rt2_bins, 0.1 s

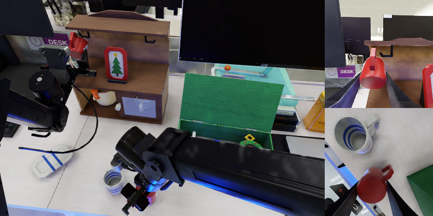R 217 63 56, 14 23 -96, 85 -53 0, 54. L 556 334 220, 96 -5 28, -5 -100 0, 54. Camera -17 -6 607, 68 8 -72, 12 -99 0

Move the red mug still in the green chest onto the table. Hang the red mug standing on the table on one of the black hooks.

0 128 128 127 128 128 128 128 129 128 128 128 128 128 130
